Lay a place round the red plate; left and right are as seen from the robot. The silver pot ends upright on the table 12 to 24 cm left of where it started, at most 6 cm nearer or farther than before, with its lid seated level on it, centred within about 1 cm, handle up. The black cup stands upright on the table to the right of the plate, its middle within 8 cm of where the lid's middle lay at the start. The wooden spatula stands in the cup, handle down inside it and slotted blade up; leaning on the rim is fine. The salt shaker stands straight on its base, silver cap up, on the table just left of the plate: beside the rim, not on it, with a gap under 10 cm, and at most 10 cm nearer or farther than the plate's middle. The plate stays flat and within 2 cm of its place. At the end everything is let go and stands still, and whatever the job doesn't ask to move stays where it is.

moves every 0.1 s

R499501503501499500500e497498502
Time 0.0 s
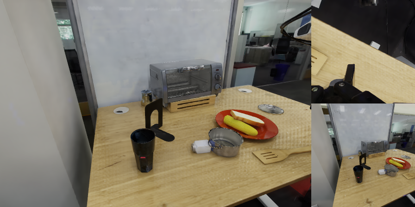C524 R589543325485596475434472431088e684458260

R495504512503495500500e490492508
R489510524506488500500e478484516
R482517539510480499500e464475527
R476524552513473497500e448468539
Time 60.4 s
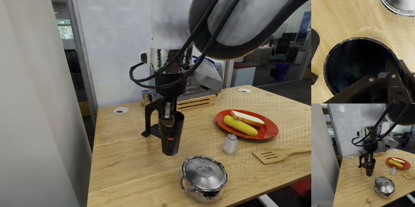C524 R508558340501599511482511402007e615452298

R499451497
R498471497498499498493
R497485497497498498493
R497494497497498498493
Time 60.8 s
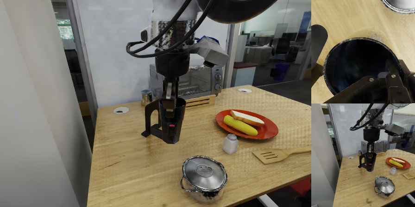C524 R509549341500599512481512403007e619451297

R497497497497498498493
R496497497497498498493
R496497497497498498493
R495497497497498499493
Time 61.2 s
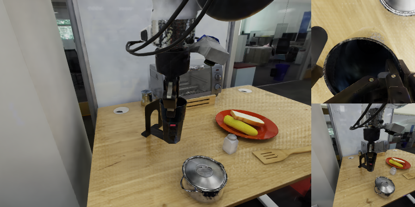C524 R509548340502599511482511402007e619451297

R494498497
R495500498
R497502499
R498502500
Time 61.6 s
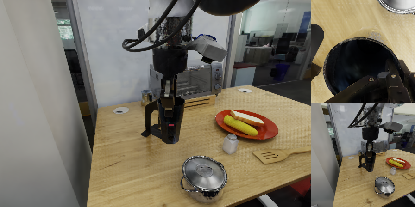C524 R508548340502600509483510402007e618451297

hold
hold
hold
R502499501
R502499501
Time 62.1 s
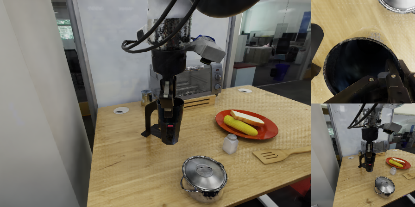C524 R508548340502600509483509402007e617451298

hold
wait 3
R503499505e502499500
R509499521500503500493e503500504
R519499545500507500493e504500510
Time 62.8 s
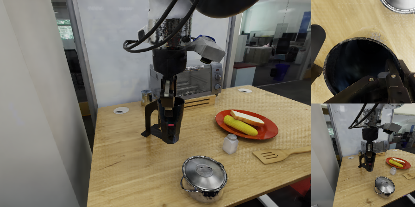C524 R509548343502600509482509402007e617451299

R533500574500511500493e507500516
R549500598500515500493e509501522
R566500616500519500493e512501526
R583500626500522500493e516501529
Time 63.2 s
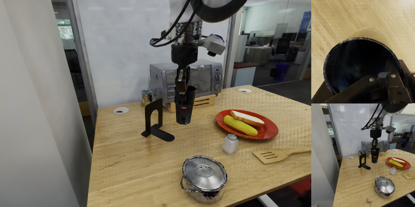C524 R525548373504600509466510406007e620451305

R561500588500515500494e511501521
R573501588500516500494e513502522
R588502591500519501494e516502523
R617502603500523500494e522503527
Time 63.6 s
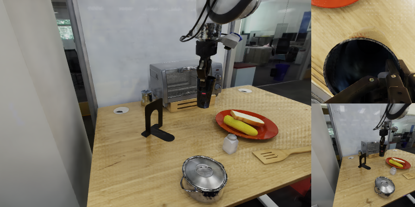C524 R552548403506600508448510415007e626451311

R592503578500518501494e517503521
R605503575500519501494e520503522
R615503568501520501494e523504521
R636503567501522500494e528504521
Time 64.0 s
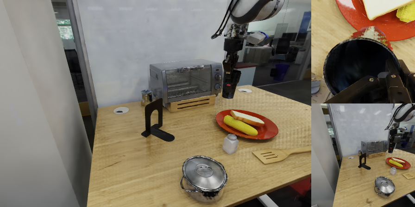C524 R589547426507600506431509428007e634452317

R602503549501516500494e521504517
R605504541501516500494e522504515
R601504531501516501494e522504513
R607503526501516501494e523503511
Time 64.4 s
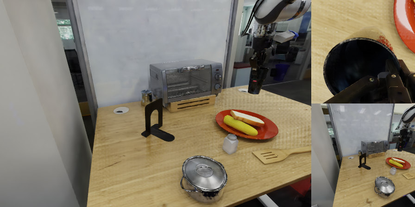C524 R626547438509600504419509442007e642452321

R605503520501515501494e523503510
R587503515502513500494e519503508
R556503510502509500494e513503507
R524503509502504500494e506503506
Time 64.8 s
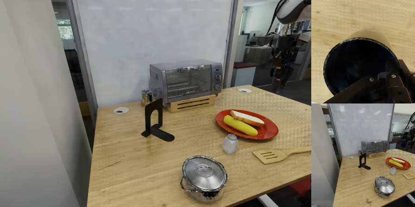C524 R654547441509600503412509454007e648452322

R504503509
R495503509
R495504509
R498504508
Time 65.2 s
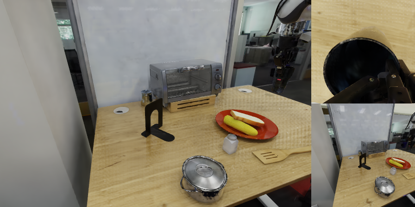C524 R654547441509600503412509454007e648452322

R500504508
R500503507
R500502506
R500501504
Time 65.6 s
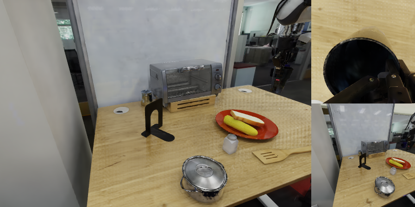C524 R653548443508600504412509453007e648453323

hold
hold
hold
hold
hold
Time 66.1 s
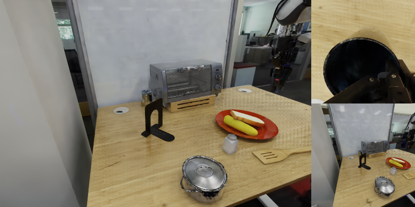C524 R653548443508600505412510454007e648453323

hold
hold
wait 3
R501509498
R501519498
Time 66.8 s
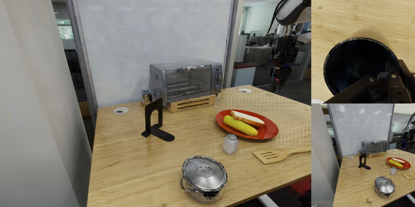C524 R653549443508600504412510454007e648453324

R501531498
R501540498
R502545498
R502545497
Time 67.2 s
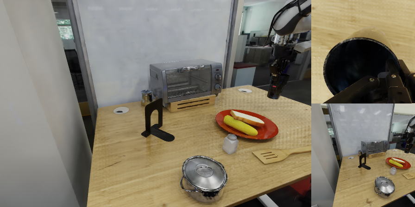C524 R653559444508600504412509454007e648455327

R502543497
R503540497
R503535497
R503531497
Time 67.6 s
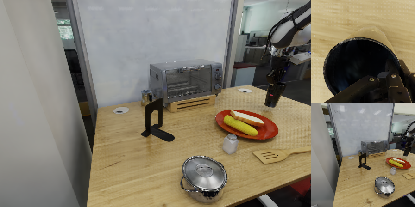C524 R653571444507600504411508454007e649457331

R503521497
R503512496
R503505496
R504501496
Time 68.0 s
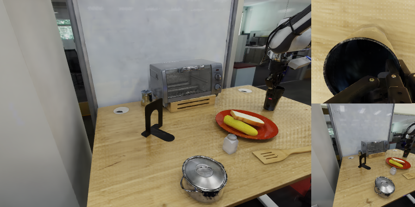C524 R653575444507600504411508454007e649459333

R504500496
R504500496
R503500496500500499530
R501500496500500499530
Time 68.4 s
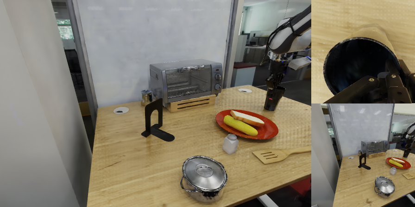C524 R653575444508600504412509454009e649458333

R500499496500500499529
R500498497500500500525
R500489497500500500515
R500479498500500500506
